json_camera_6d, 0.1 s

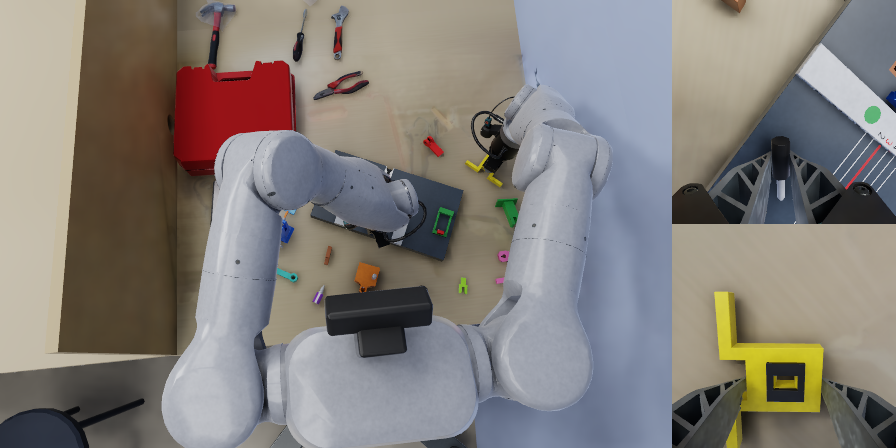R 414 -160 1139, 1 29 96, 61 -76 23, 48. L 85 -5 1062, -6 15 99, -31 -94 12, 12. Camera 1057, 0 -30 -95
{"right": {"position": [0.414, -0.160, 1.139], "rotation": [-0.789, -0.585, 0.190, 0.615, -0.756, 0.226], "gripper": 0.048}, "left": {"position": [0.085, -0.005, 1.062], "rotation": [-0.947, 0.302, -0.108, -0.314, -0.941, 0.124], "gripper": 0.012}}

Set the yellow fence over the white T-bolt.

{"right": {"position": [0.414, -0.160, 1.139], "rotation": [-0.788, -0.586, 0.189, 0.615, -0.755, 0.226], "gripper": 0.005}, "left": {"position": [0.088, -0.001, 1.067], "rotation": [-0.945, 0.310, -0.104, -0.323, -0.937, 0.134], "gripper": 0.000}}
